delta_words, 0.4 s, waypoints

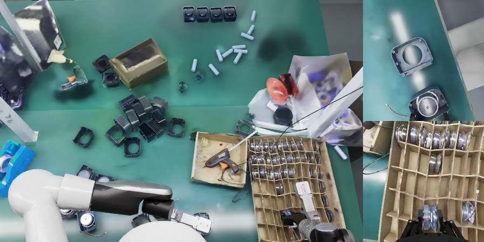R 405 1165 181, -7 90 43, 99 1 15, 26. L -23 1189 160, 12 99 -4, -28 0 -96, 51. Camera 1269, 2 90 43, 100 -2 0

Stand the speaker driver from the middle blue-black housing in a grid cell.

R right 2 down 10 tipaway 0 close 16 L right 4 down 24 near 1 tipaway 1 cw 1 tipleft 2 close 1
